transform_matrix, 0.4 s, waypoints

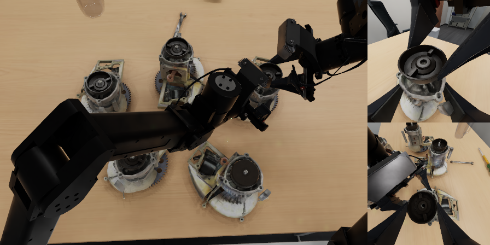R 375 -205 153, 12 70 -70, 98 -21 -3, 54. L 370 -184 93, 55 -75 -36, -81 -59 0, 69. Camera 10 6 709, 42 -3 -91, -4 -100 1
right matrix: 0.169 0.978 0.124 0.375 0.680 -0.207 0.704 -0.205 0.714 -0.035 -0.700 0.153; gripper: 0.054
left matrix: 0.212 -0.806 0.553 0.370 -0.290 -0.592 -0.752 -0.184 0.933 -0.001 -0.359 0.093; gripper: 0.069

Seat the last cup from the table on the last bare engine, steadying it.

right matrix: 0.150 0.979 0.140 0.379 0.653 -0.204 0.729 -0.201 0.742 -0.018 -0.670 0.144; gripper: 0.013
left matrix: 0.212 -0.807 0.551 0.370 -0.291 -0.591 -0.753 -0.184 0.933 -0.001 -0.360 0.093; gripper: 0.053
